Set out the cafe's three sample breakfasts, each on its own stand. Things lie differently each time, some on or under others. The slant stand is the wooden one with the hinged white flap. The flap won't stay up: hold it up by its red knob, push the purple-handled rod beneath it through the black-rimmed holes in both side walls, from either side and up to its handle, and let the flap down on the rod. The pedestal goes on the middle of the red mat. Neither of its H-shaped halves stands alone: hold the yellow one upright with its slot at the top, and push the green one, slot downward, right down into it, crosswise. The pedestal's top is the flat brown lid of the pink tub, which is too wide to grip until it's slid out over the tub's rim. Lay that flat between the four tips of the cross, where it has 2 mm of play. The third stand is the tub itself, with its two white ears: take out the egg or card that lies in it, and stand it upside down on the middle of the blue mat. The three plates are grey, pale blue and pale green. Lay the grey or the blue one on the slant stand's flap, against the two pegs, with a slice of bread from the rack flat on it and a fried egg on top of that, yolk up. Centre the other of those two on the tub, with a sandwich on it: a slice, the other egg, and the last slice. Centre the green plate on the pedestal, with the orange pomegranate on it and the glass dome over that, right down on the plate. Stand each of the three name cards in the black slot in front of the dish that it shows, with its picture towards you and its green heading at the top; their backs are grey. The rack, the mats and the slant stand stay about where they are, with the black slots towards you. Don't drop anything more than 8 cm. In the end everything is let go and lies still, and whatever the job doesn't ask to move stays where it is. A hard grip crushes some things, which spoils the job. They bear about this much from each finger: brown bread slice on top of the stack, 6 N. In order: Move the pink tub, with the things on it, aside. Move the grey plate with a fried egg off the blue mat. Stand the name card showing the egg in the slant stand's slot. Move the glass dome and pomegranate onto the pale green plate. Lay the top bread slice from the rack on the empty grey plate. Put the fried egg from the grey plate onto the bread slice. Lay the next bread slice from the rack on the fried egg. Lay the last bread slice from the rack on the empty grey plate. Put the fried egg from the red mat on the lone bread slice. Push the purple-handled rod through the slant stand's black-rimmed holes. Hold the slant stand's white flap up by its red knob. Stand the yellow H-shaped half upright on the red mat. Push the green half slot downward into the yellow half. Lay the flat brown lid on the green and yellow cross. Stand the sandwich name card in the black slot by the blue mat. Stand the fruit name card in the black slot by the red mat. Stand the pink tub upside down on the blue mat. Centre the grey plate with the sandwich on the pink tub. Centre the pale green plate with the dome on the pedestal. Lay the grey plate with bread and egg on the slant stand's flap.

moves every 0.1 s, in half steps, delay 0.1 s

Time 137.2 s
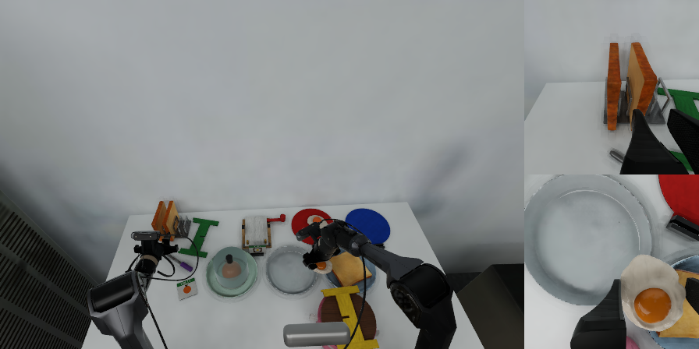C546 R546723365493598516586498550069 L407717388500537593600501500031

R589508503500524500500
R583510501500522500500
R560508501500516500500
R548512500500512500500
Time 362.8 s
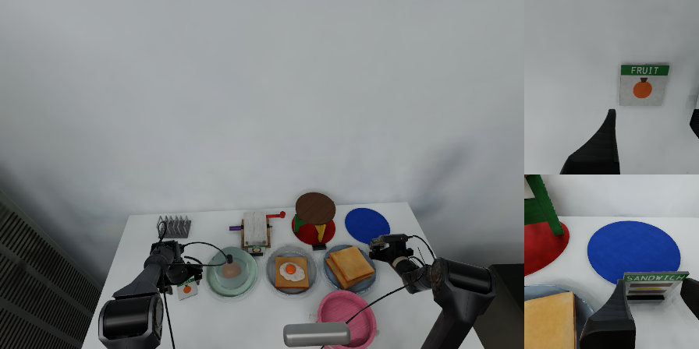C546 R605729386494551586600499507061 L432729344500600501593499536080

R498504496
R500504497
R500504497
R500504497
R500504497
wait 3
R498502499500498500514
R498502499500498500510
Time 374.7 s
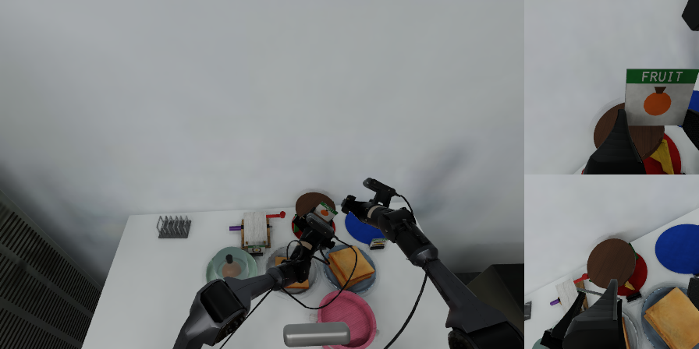C546 R569674383489570571589539475075 L548689387546508588580539454061

R480504497481506511500 L531526519514490501490
R482506496484504508500 L523520516512490501490
R487506495489502504500 L513512510510492500490
R485508496486502505500 L503506505507494501490
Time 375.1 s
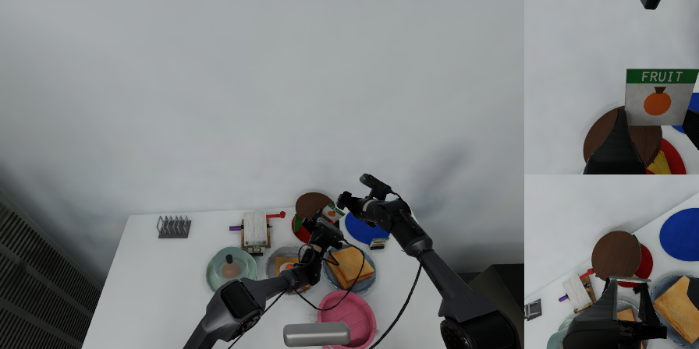C546 R566674383487575565585542469075 L554694390543503590581543460061

R484510498486502505500 L499502502506496499490
R483512499484504505500
R483514499484504505500 L496498502
R483514499484504505500
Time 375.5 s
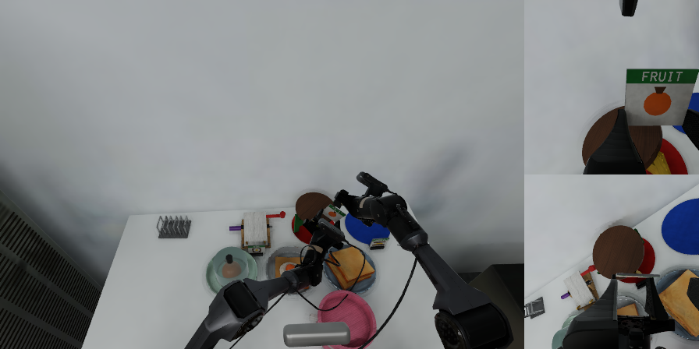C546 R563675384486579560584542465075 L554695390542502591581544461061

R484514498484504505500
R488510496486502505500
R492508494490502503500
R495504493494500501500
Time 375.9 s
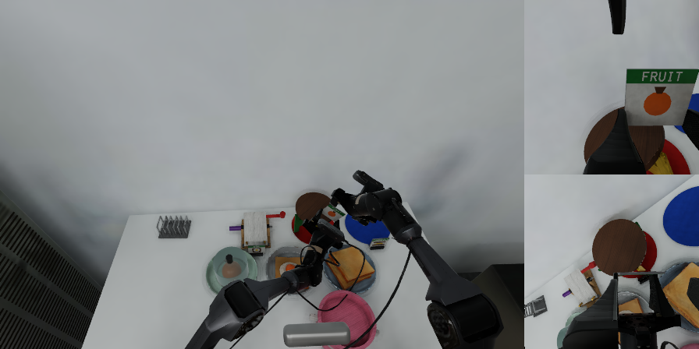C546 R561676385485582555582542461075 L554694390541500591582544463061

R499504494
R499504494
R499504494
R499502494
R498502496
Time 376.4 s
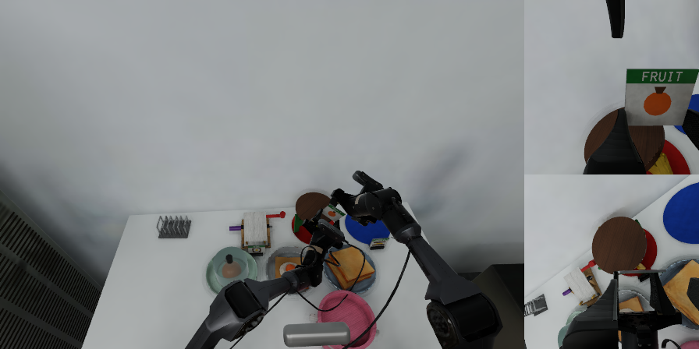C546 R561677384485583554582541461075 L554694390541500591582544463061

hold
hold
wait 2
R499514512
R497526520499496502500
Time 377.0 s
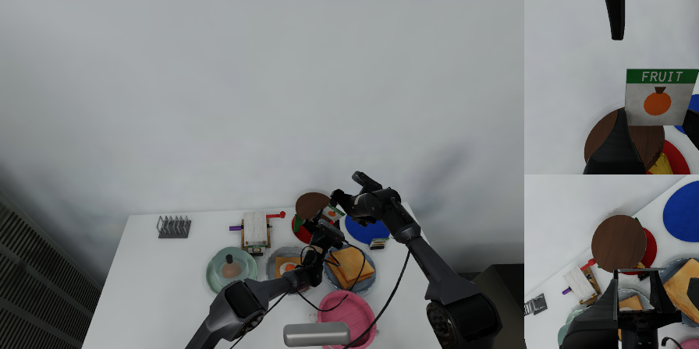C546 R561677384484583553582541460075 L554694390541500591582544463061

R497530526
R496526525
R500520523504498501500
R502518520
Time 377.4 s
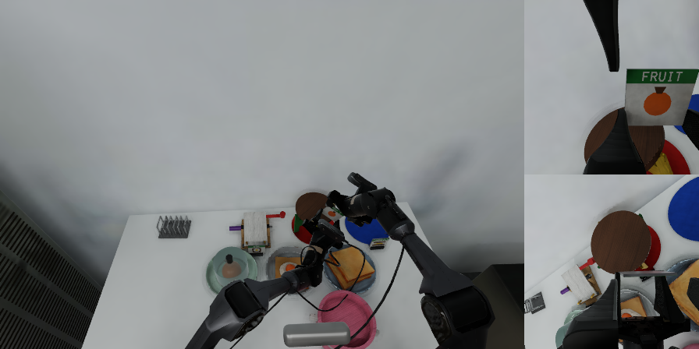C546 R559681387483584552583541462075 L554694390541500591582544463061

R505518516
R506514512
R504514511500498500500
R504516511
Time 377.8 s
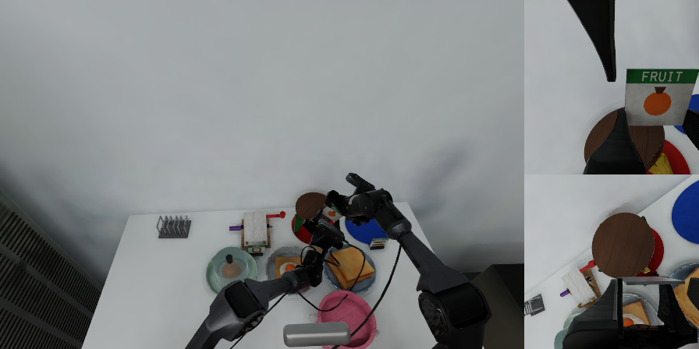C546 R558683389482583553583541463075 L554694390541500591582544463061

R503516512
R503512510
R504506508
R506504505
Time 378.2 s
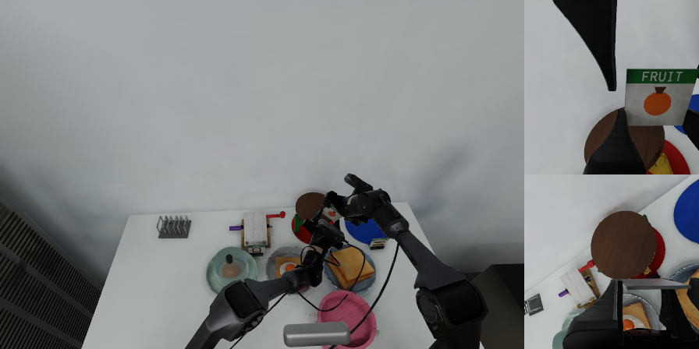C546 R558685390482583552583541463075 L554694390541500591582544463061

R506504505
R506504505
R505504504
R506504502
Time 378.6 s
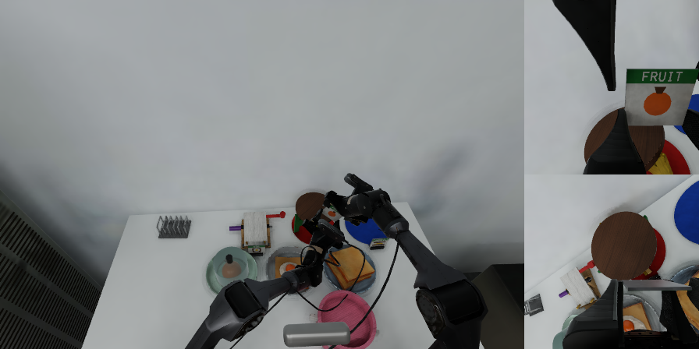C546 R558685390482583553583542463075 L554694390541500591582544463061

R504502501500500500460
R503500500500500500460
R500500500500500500460
R500500500502500501460
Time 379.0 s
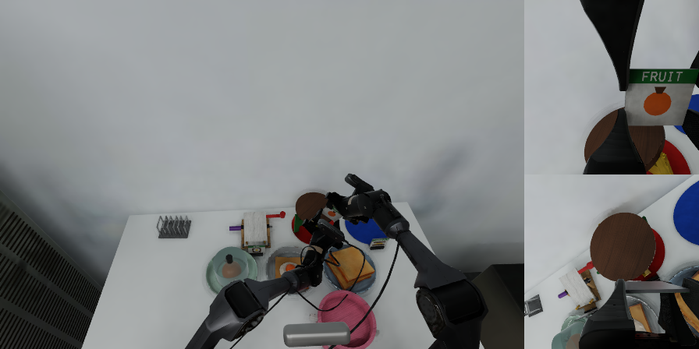C546 R558686390482583553583542463061 L554694390541500591582544463061

R500500500502500501460
R500498500500500500460
hold
R500496500
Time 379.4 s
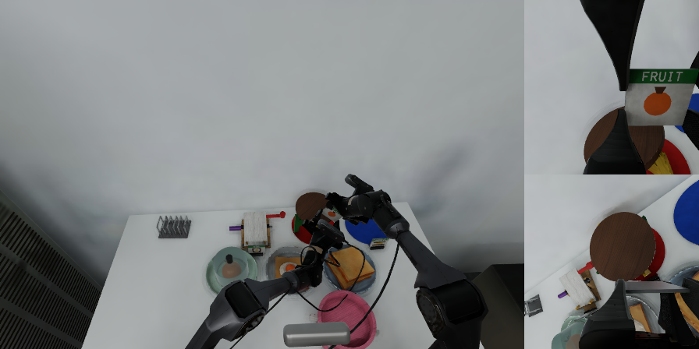C546 R558686390482583553583542463061 L554695390541500591582544463061

R500496500
hold
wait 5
L501500498499500502516
L501500498499500502516
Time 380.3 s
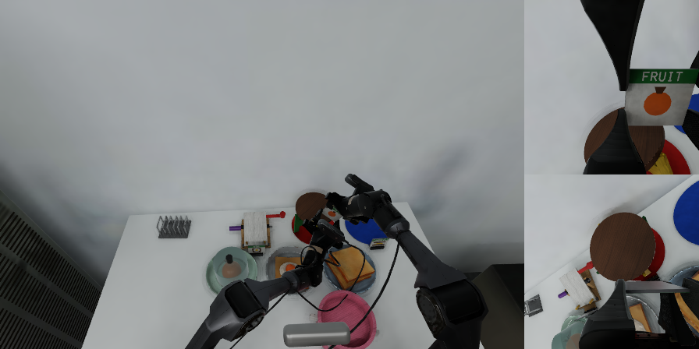C546 R558686390482583552583542463061 L554694390541500591582544463062

L500500500499500502514
hold
hold
hold
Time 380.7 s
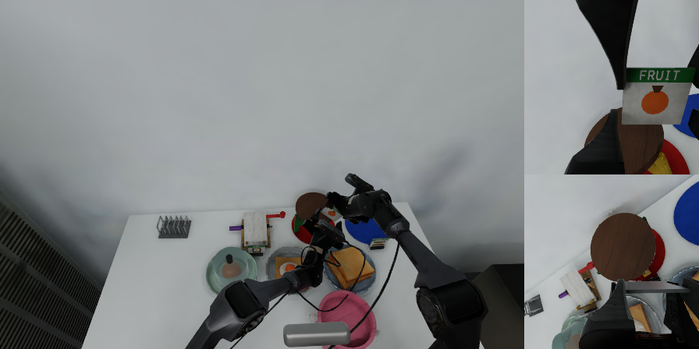C546 R558686390482583553583542463061 L554695390541500591582544463076

hold
L495498491
L492498481
L486500466
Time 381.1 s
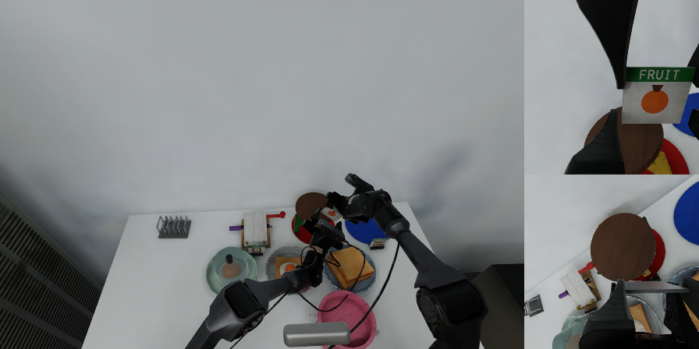C546 R558686390482583553583542463061 L554695390541501591581544462076

L481502460
L481500462
L483498469
L485496473
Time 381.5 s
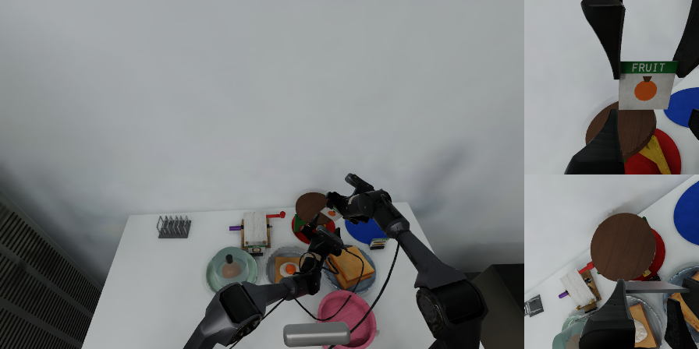C546 R558686390482583553583542463061 L551695384542502591581545462076

L487498477
L488498480
L489498481
L491498483
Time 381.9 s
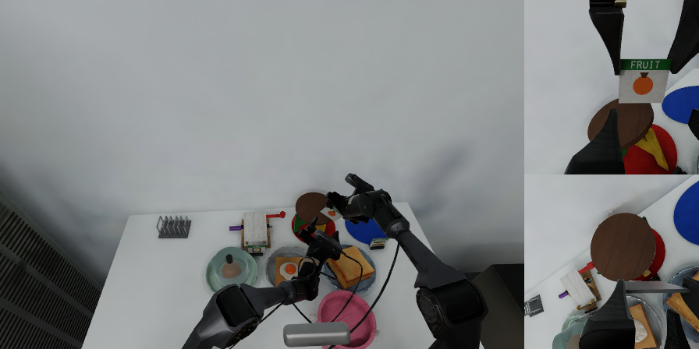C546 R558686390482583553583542463061 L549695380541502591581544462076

L492498481
L494498485
L495498491
L497498495
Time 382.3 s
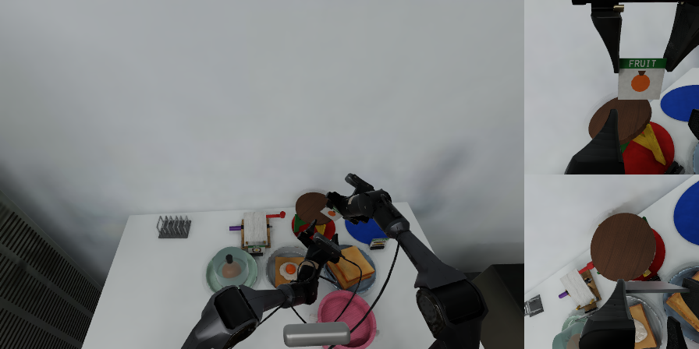C546 R558686390482583553583542463061 L549695378541502591581545462076

L497498498
L497498498
L497498498
hold
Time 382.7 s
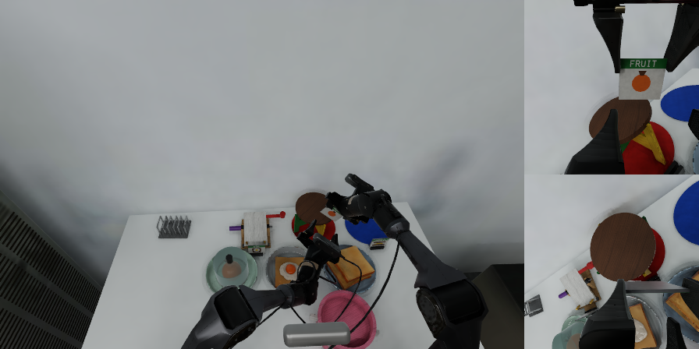C546 R558686390482583553583542463061 L548695378541501591582544463076

hold
hold
hold
hold
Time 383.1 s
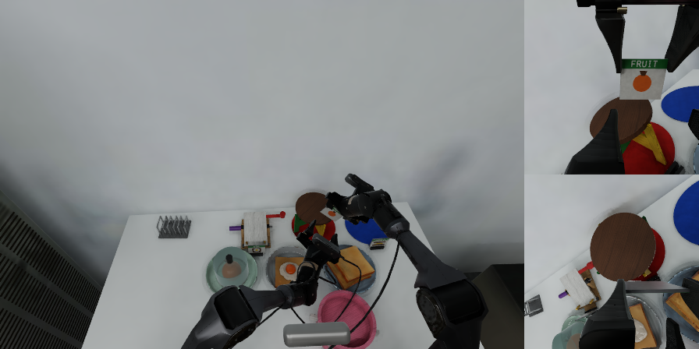C546 R558686390482583553583542463061 L548694378541501591582544463076

hold
R496496499498492493490 L473490492492502501506
R491492498493482487490 L447482484485504503506
R490490497491478483490 L432478483479506504500
R485500496489474479490 L424482484476506504500
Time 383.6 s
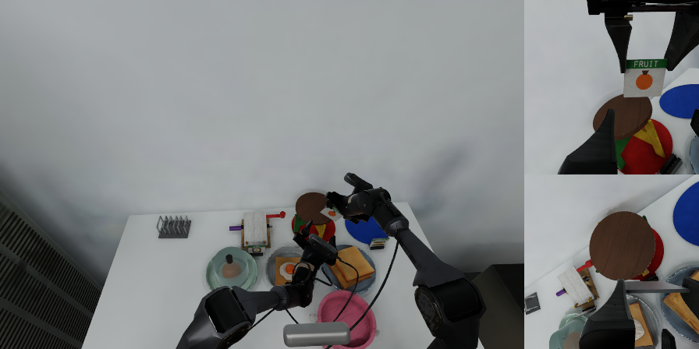C546 R558685390482585550585539465061 L544692375543504590581543460081

R484514495489472479490 L420488483475506503500
R487522495489472479490 L422494480474506505500
R488532496487472477490 L422496477475504503506
R488536499488472476490 L420498476475504503506
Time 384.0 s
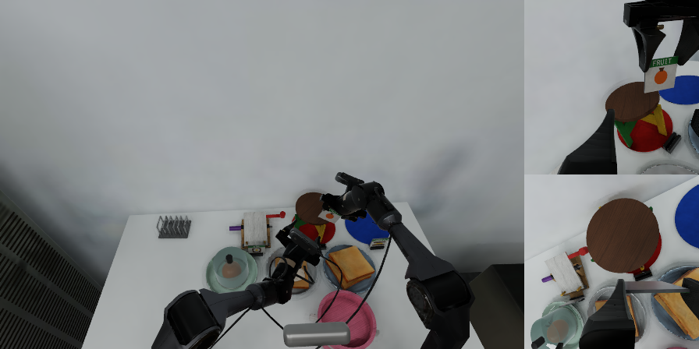C546 R556688390484589542593528475061 L531687371545515588579539453083

R488538499490472477490 L422498477476504502500
R488546499490472477490 L422500477476502502500
R488552499490472477490 L420500476477500500500
R488554499489472479490 L423500475479500501500
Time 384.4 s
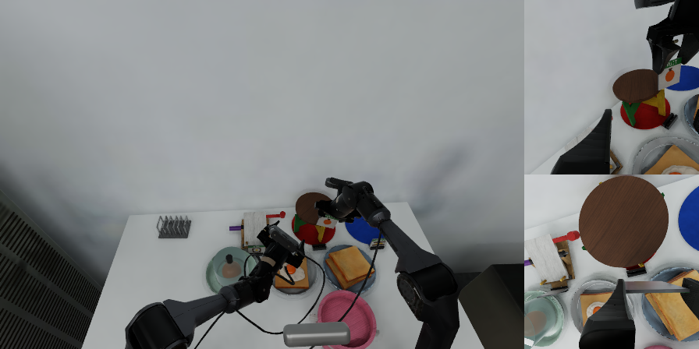C546 R554695389488594533598517487061 L517684367546525585579533448087

R488566499489472479490 L421500474478498498507
R488574499490474480490 L421500474478496498507
R488578499490474480490 L421502474480496500500
R490586500494478482490 L421504474481494498500
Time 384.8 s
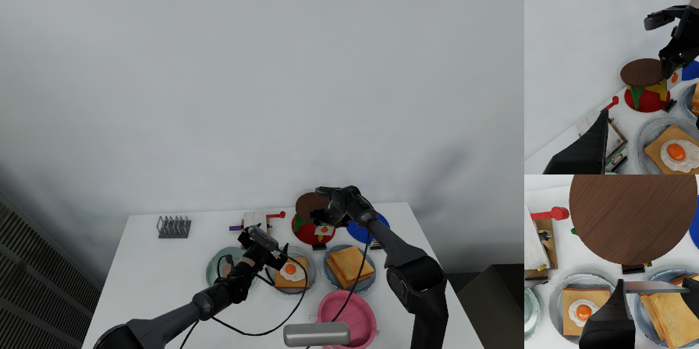C546 R552706389494596526600507499061 L504681363545532583580527447093

R492588501494480485490 L421504474481494498500
R492590504497484488490 L423504475481492498500
R495562503497488490490 L448506482486496499500
R498532503499492494490 L445504480486494499500
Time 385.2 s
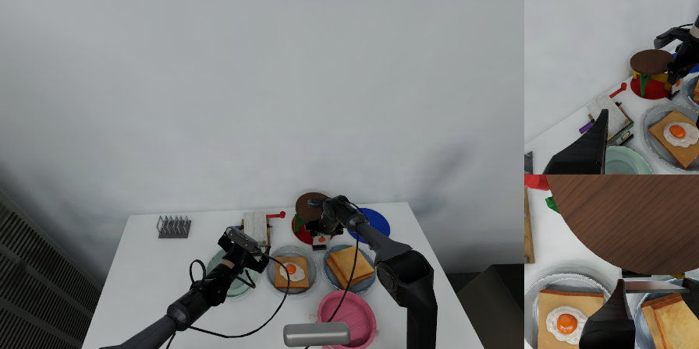C546 R551720388498598521600500508061 L491680359542537583583521448093

R498508503502494497490 L433504478486490499500
R498500503502494497490 L424504474484488498500
R499500502502494497490 L421502474484486498505
L421504471482484496505
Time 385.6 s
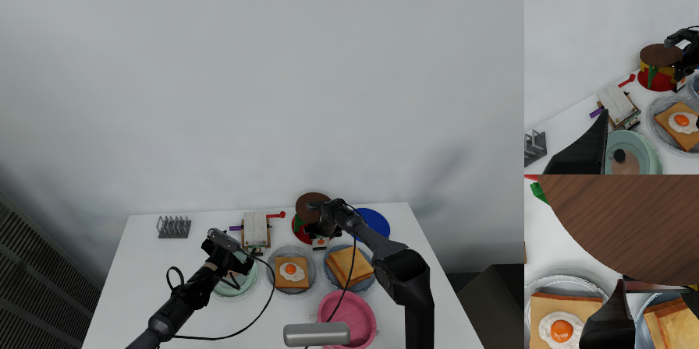C546 R550723388499598521600499509061 L480678356538541583586517452094

L423504472484482498500
L421504471483480499500
L418506472483478499500
L418506472481478498500
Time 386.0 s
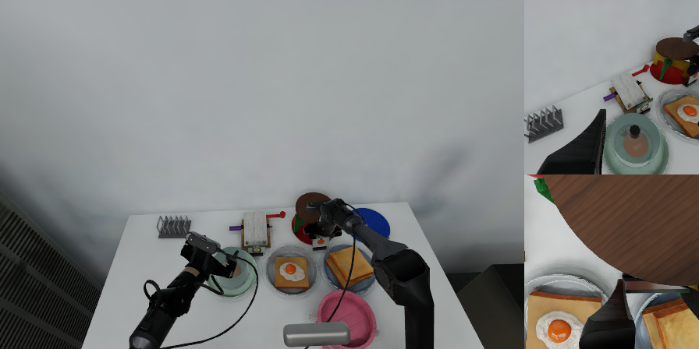C546 R550723389500598521599498511061 L466677352529546584591513461098

L418506472482476496500
L418504472482474496500
L428498475485476496500
L427496473484476495500
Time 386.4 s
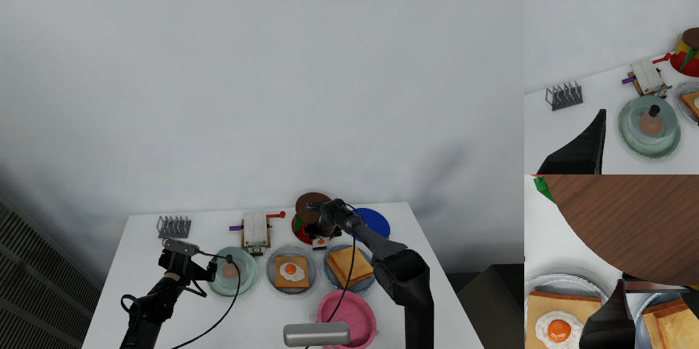C546 R550723388500598521599498512061 L452677347517552584596509475098

L421496474482472496500
L436498478485478496500
L440498479484478495500
L444500481484478495500
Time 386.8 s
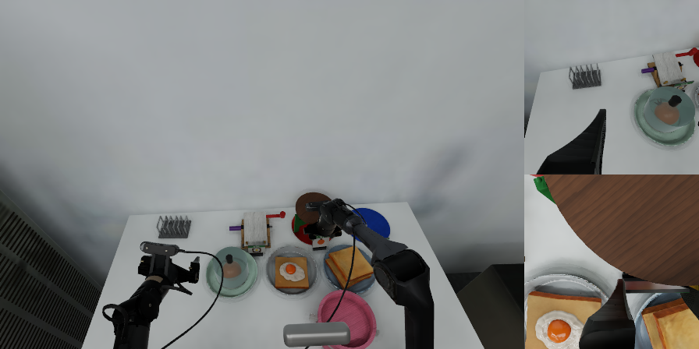C546 R550723388500598521599498512061 L439677343505558581599507490098

L448500482485480493500
L464502487488486493500
L470504489488488493500
L475506493488490493500
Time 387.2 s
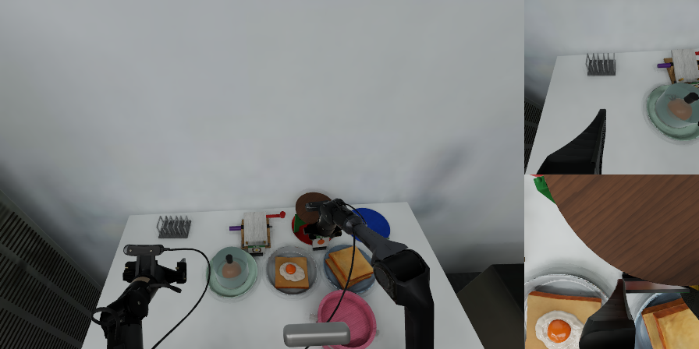C546 R550723388500598521599498512061 L431676340496563578600505501098

L478506493488492493500
L478508496489492494500
L481510495489494494500
L482510496489494494500
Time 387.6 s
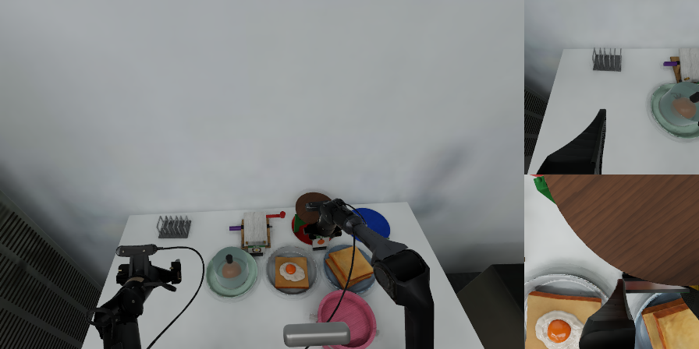C546 R550723388500598521599498512061 L427676338493565575600503506098

L482510496489494494500
L484510498489494494500
L487508500491496495500
L493508502494498495500
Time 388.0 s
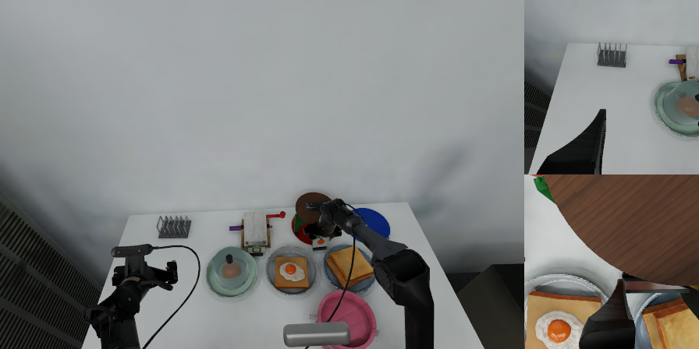C546 R550723388500598521599498512061 L424676337491568573600502510098

L496506502495500496500
L499506502495500496500
L500506503495500496500
L500506503495500496500
